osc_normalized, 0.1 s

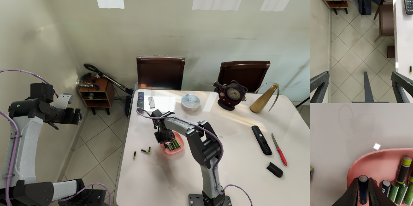R 306 -88 34, 1 0 -100, 42 -91 0, 13. L 277 356 305, 48 1 -88, -1 -100 -2, 90. Camera -109 -49 885, 64 2 -76, 4 -100 0

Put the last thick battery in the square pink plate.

[-0.002, 0.006, 0.001, 0.000, 0.000, 0.000, 0.81, 0.000, 0.000, 0.000, 0.000, 0.000, 0.000, -1.00]
